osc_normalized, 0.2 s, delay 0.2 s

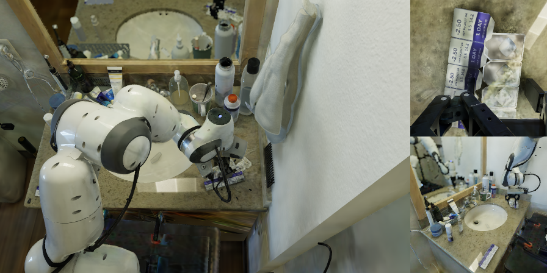R 404 -310 14, -9 -5 -99, 86 50 -11, 62. Camera -65 -288 1186, 46 4 -89, 7 -100 -1

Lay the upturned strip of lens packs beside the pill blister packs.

[0.004, 0.000, 0.003, 0.000, 0.000, 0.000, -0.32]
